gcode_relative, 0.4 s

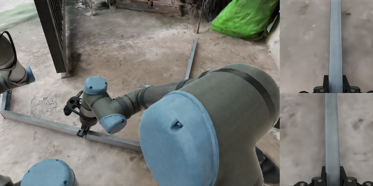R 271 399 36, -1 35 -94, 100 3 0, 21. L 380 965 38, 36 35 -86, 71 -71 0, 21. Camera -127 10 706, 71 24 -66, 31 -95 -1

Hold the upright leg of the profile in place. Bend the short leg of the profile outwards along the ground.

T1 G91 G1 X0.0 Y0.0 Z0.0 A0.0 B0.0 C0.0 S0.0
T2 G91 G1 X-2.3 Y2.6 Z0.1 A0.3 B0.3 C1.2 S0.1
